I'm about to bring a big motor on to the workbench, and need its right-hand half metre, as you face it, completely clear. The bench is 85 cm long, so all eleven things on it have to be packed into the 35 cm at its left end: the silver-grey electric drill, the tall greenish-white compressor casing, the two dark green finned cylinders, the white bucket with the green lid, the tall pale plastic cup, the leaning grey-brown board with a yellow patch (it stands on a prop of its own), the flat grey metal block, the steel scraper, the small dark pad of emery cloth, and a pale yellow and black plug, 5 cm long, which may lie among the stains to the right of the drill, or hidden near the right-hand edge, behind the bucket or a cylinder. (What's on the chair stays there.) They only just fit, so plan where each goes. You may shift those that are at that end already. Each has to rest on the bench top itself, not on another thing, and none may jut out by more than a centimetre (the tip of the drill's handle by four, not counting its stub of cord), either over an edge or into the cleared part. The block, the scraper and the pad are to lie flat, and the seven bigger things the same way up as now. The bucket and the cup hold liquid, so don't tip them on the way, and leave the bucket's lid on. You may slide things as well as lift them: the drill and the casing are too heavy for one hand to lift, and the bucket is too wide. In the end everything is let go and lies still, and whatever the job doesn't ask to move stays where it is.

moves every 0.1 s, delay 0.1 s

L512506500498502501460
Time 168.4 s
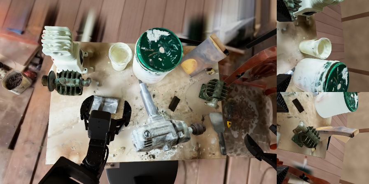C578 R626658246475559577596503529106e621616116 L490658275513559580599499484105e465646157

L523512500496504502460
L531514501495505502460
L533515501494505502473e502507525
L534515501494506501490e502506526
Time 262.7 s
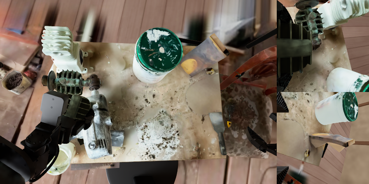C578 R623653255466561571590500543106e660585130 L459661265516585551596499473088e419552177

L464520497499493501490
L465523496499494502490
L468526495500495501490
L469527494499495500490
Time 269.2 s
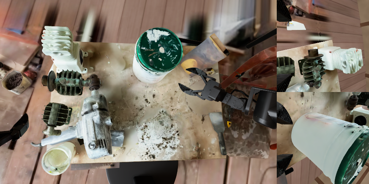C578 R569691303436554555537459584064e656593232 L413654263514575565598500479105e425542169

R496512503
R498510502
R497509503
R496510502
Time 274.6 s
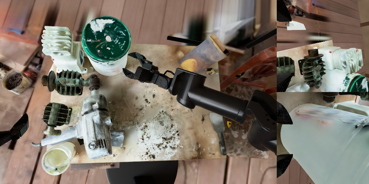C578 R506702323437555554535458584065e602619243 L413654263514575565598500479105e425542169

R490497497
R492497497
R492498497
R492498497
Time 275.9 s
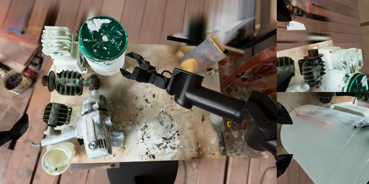C578 R504702322436555553534458584065e601619243 L413654263514575565598500479105e425542169

hold
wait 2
R512496495500501501500
R524491489
R535492489499503501500
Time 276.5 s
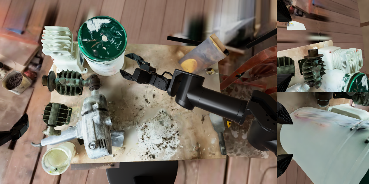C578 R505699319434553553535459584064e607618243 L413654263514575565598500479105e425542169

R540494491498504501500
R539495490498504502518
R540495491498504502518e542501488
R540496491497505503514e541503485
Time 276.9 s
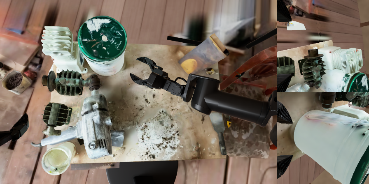C578 R519695314434552554539462584077e623616241 L413654263514575565598500479105e425542169

R540496490497506504506
R540497491497505504500
R540497491497505503500
R541498491497506503500
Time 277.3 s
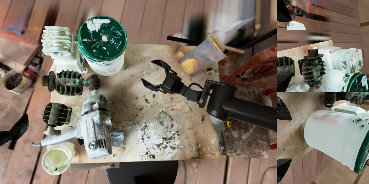C578 R532692309434549556547468583082e637615235 L413654263514575565598500479105e425542169

R540497490497506504500
R540498490496506504500e532499476
R540498491497506504500e530499474
R540498490497505504500
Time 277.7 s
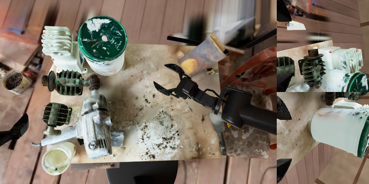C578 R545689305434546559554475580082e649613227 L413654263514575565598500479105e425542169

R541499489496505503500
R541498490496506503500
R540497489497505504500
R540498489497505504500
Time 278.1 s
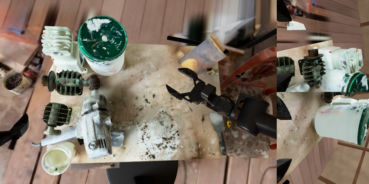C578 R559686300434544561560482578082e659610218 L413654263514575565598500479105e425542169

R541499489496506503500
R540498490496506503500e520493472
R540498491496505503500e518493472
R541498494497506504500
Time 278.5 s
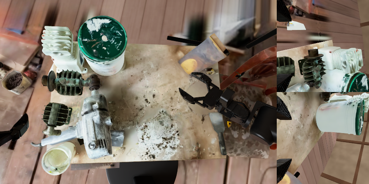C578 R573683295434542563565490575082e666607209 L413654263514575565598500479105e425542169

R542498496497506504500
R542499500496506504500
R543498505496507504500
R540497512496507504500
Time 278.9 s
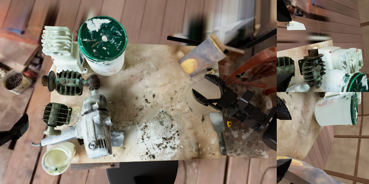C578 R586680295435538566571499570082e671603202 L413654263514575565598500479105e425542169

R538497517496506503500
R525499513498504501500
R520499516499504501500
R518500517498503502500
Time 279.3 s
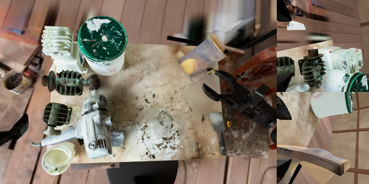C578 R595678300437538568574506567082e672601201 L413654263514575565598500479105e425542169

R520499519498503501500
R515500513499503500500
R510502511
R508504511498502500500
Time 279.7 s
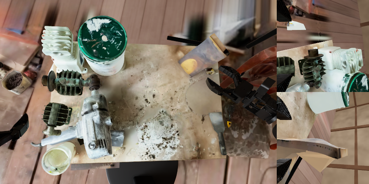C578 R599677305437537569576508565082e671602202 L413654263514575565598500479105e425542169

R508504512
R508504510499502500500
R508504508e499505498
R508503506
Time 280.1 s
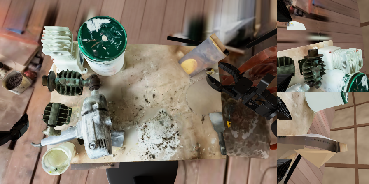C578 R599677309437536569576510564082e670603204 L413654263514575565598500479105e425542169

R508504505499502499500
R507505505
R507506505498502499500
R508505504
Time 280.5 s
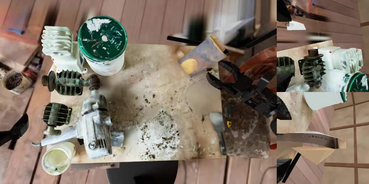C578 R599677311438536569577510563082e670604204 L413654263514575565598500479105e425542169

R507503502
R507503501
R507503501
R507503501
R507503501
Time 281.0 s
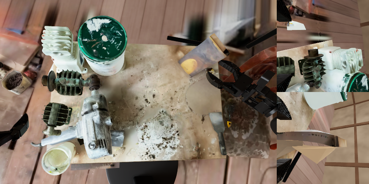C578 R600677311438537569577510563082e669604204 L413654263514575565598500479105e425542169

R505503501
R503502500
R502501500
hold
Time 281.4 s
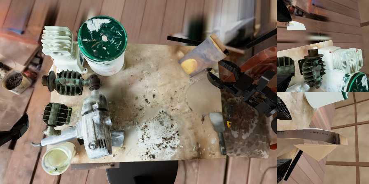C578 R601678312439538570577510563082e669605204 L413654263514575565598500479105e425542169

hold
hold
R492505508
R485509516
R478510521
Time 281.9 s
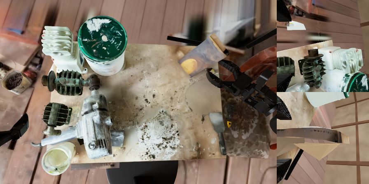C578 R598680314439538569577511562082e667607207 L413654263514575565598500479105e425542169

R479510524
R480510522
R482509520501499500500
R490505512
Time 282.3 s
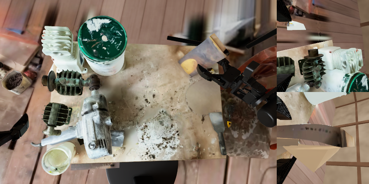C578 R591685323439538569577510563082e661612213 L413654263514575565598500479105e425542169

R493503509
R492505510
R491503507
R495501503
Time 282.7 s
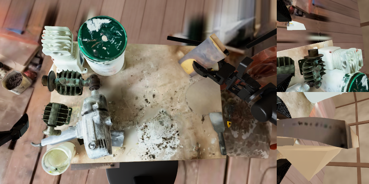C578 R588686326439537569577510563082e657615216 L413654263514575565598500479105e425542169

R499500502500500500460
R498500501500499500460
R498499500500499501460
R499499500500500501460
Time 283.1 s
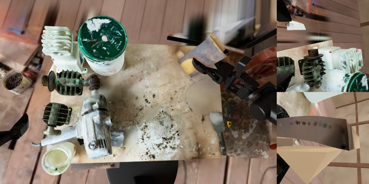C578 R588686327439538569577510563045e657615217 L413654263514575565598500479105e425542169

R498499499500500500460
R497499499500499500460
R498499499500499500460
R498499499500500500460
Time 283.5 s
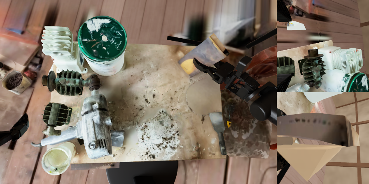C578 R588686327439538569577510563044e657615217 L413654263514575565598500479105e425542169

R498495500e501501497
R499491500
R500482501
R501475503
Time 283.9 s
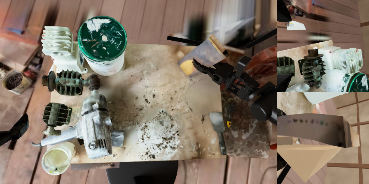C578 R587685325438539568577511563041e658615216 L413654263514575565598500479105e425542169

R502479506502500501460
R501485507503500501460
R501489507502501501460
R501490507
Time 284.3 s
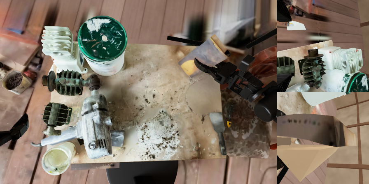C578 R587683325438539568577511563041e659613215 L413654263514575565598500479105e425542169

R501490506
R501490506
R501492505
R500495503
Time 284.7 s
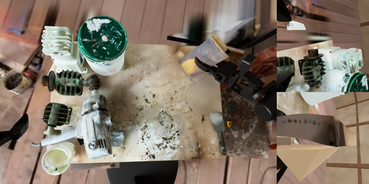C578 R588681326438538569577511563041e660613215 L413654263514575565598500479105e425542169

R500497502
hold
hold
hold
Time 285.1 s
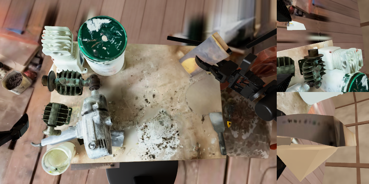C578 R588680327438538569577511563041e659613216 L413654263514575565598500479105e425542169

hold
R488500495500496500490
R476500491500492500490
R467501487500489500490
R465502486500488500490
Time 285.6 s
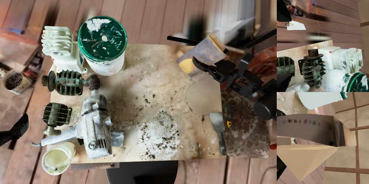C578 R580679324432537563571510570041e658613217 L413654263514575565598500479105e425542169

R467502487500488500490
R467502487499489499490
R468502487499489499490
R466501486500488500490e487509507
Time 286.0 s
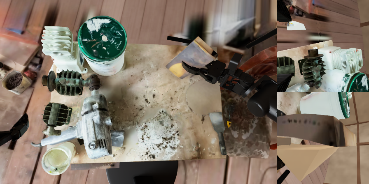C578 R567679319423537552559510580041e654615221 L413654263514575565598500479105e425542169

R466502487500488500490e485511507
R468502488499489500490
R468502487499489500490
R467501488499489500490
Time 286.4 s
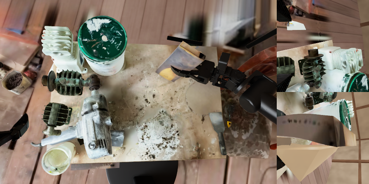C578 R553679314415537538544510589041e649617225 L413654263514575565598500479105e425542169

R466502487499489500490
R467503487500489499490
R467503486500489499490
R467502486499490500490e479508508
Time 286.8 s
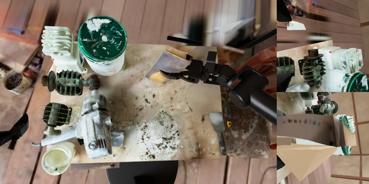C578 R540679310410537524530510595041e641619230 L413654263514575565598500479105e425542169

R467502486499490500490e478509507
R467501487499491500490
R467502487499493500490
R466501487499494500490
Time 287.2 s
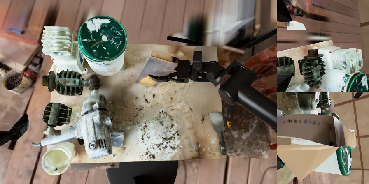C578 R527678305408537513518510598041e633621233 L413654263514575565598500479105e425542169

R466502486499496499490
R467503486
R466503485e485510498
R465503483e483512497
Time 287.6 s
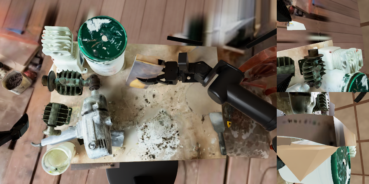C578 R514679301408538510515509598041e627623235 L413654263514575565598500479105e425542169

R464503483
R465504484
R466507484
R469509484
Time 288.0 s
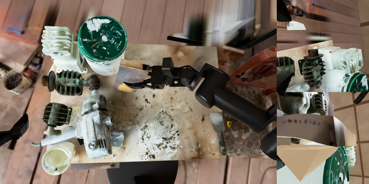C578 R500679297408537510515509598041e620626235 L413654263514575565598500479105e425542169

R480508488
R483507490
R484508492
R482507489
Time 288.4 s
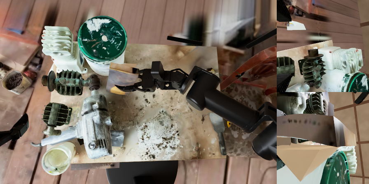C578 R493681294408537510515510598041e614627235 L413654263514575565598500479105e425542169

R485507489
R490507492
R493508493
R495509495
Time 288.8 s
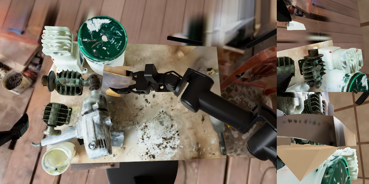C578 R489682293408538510515510598041e611628235 L413654263514575565598500479105e425542169

R495509495
R495507494
R495507493
R495506493
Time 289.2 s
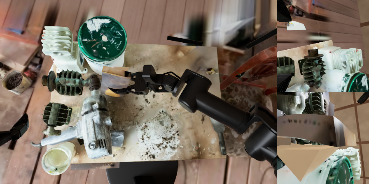C578 R488684293408538510515510598041e609629235 L413654263514575565598500479105e425542169

R496506494
R498507494
R498507493499499500531
R499507493499500500531
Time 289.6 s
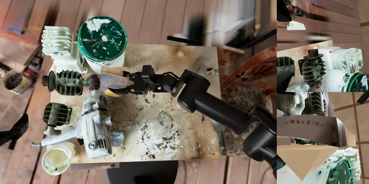C578 R487684293407536511515509598042e608629234 L413654263514575565598500479105e425542169

R499508493499500499528
R502511494498500498512
R502512495498499497500
R502512495498499497500
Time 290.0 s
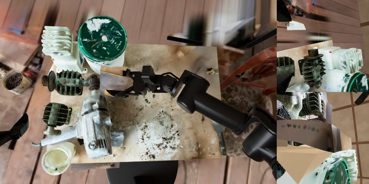C578 R487684292407536510515510598069e608629234 L413654263514575565598500479105e425542169

R501508496
R501505497
R501504498
R501502499
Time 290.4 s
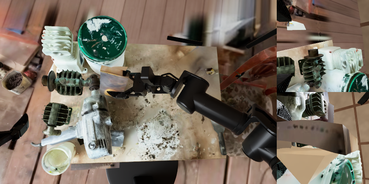C578 R487686291408537510514511598069e608629234 L413654263514575565598500479105e425542169

hold
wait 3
R513495499
R525491498501501500500
R533490501
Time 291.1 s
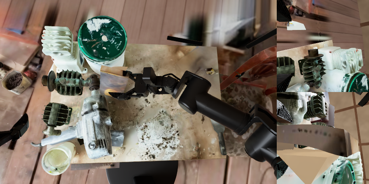C578 R492685291408538510515510598069e613629233 L413654263514575565598500479105e425542169

R533489500500502501500
R533491501500504500500
R534494501500505500500
R533495501500505500506
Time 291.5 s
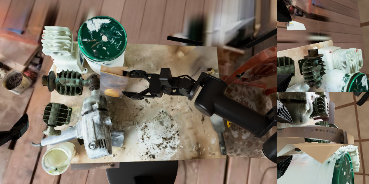C578 R506681291409538514519510598069e627627230 L413654263514575565598500479105e425542169

R534497503500506500506
R534498504500507500505e526502482
R535500504500507499500e525503480
R534502505500508499500
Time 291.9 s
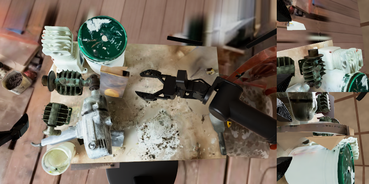C578 R520681292411539522528509596075e639627224 L413654263514575565598500479105e425542169

R534502506500509499500
R534504506500510500500
R533505507500510500500
R533507506500510499500
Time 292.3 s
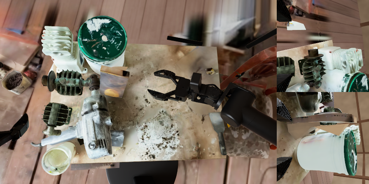C578 R534683294415540534541509591075e647626217 L413654263514575565598500479105e425542169

R533505506500510499500
R534505506500510499500e515500480
R534505507500510499500e513501479
R534506507500511499500
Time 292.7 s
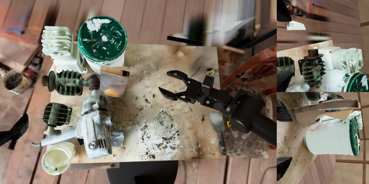C578 R548685297421542546553507584075e653625211 L413654263514575565598500479105e425542169

R534506507500511499500
R534506506500510500500
R534506506500510499500
R535507507500511499500
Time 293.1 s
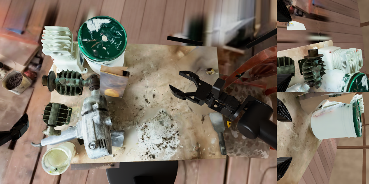C578 R562688299430543557565506575075e658623204 L413654263514575565598500479105e425542169

R533505507500511499500
R534507506500511499500
R534505506500510499500e506500485
R535507506500510499500e505500485
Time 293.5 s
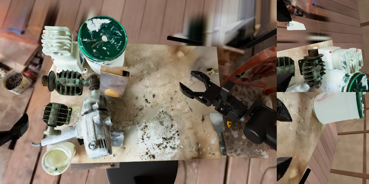C578 R576690302440544567576505565075e661621200 L413654263514575565598500479105e425542169

R536506507500511499500
R535507507500511499500
R535506507500510499500
R536507507500510499500
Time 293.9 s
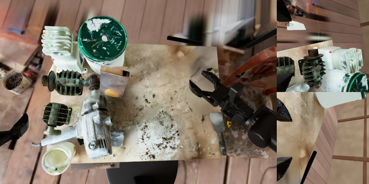C578 R589693304451544575584504553075e663621195 L413654263514575565598500479105e425542169

R537507507500511498500
R536507507500511499500
R534507507500510499500e500504490
R522505504500506499500e499504492
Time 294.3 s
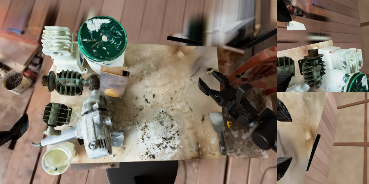C578 R604695307463545581591502541075e664620193 L413654263514575565598500479105e425542169

R519505504500505499500
R521505505501506499500
R522504506501507500500
R512503503500504500500
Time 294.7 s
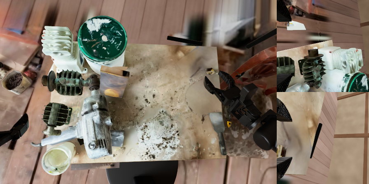C578 R611697308469545584594501534075e664621191 L413654263514575565598500479105e425542169

R510503503500503500500
R511504504500503500500
R511505504500504500500
R508503504500503500500
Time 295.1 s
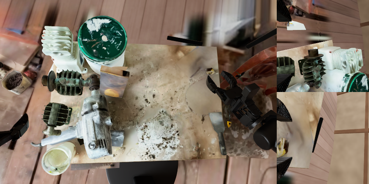C578 R615699309473545585595500530075e664622191 L413654263514575565598500479105e425542169

R506503503
R506502503500502500500
R505501503
R505501504501502500500
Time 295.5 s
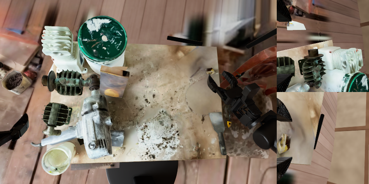C578 R617700310474546585596500529075e663622191 L413654263514575565598500479105e425542169

R506501504
R504500503
R502499502
R500498502
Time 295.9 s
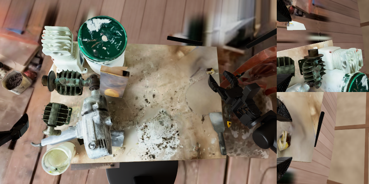C578 R619701310475546586596500528075e663623191 L413654263514575565598500479105e425542169

R500498502
R500498502
R500498502
hold
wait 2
